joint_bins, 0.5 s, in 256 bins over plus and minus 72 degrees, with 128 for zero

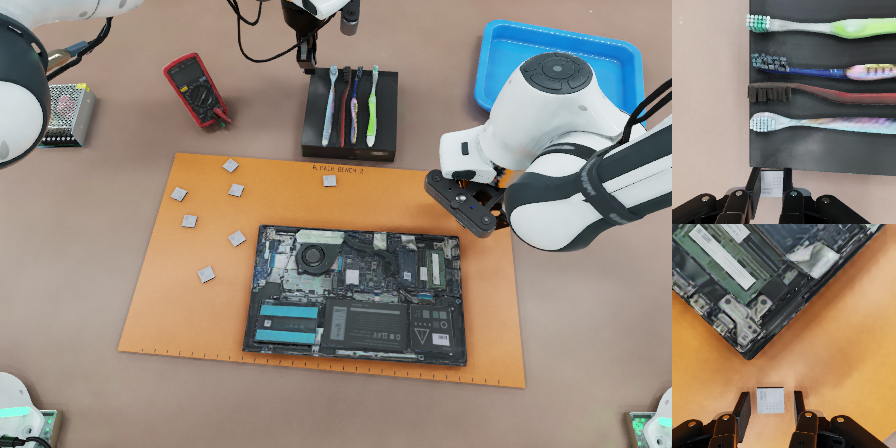R joints 32 17 8 -144 -8 162 -86, 345 -221 15, 1 0 -100, 72 69 0, 40. L joints -38 57 2 -60 1 121 56, 649 70 73, 5 -2 -100, -100 4 -6, 21. Camera -8 8 709, 43 1 -90, 2 -100 0

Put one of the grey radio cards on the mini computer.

128 128 128 128 128 128 128 115 127 128 129 128 127 128 128 0
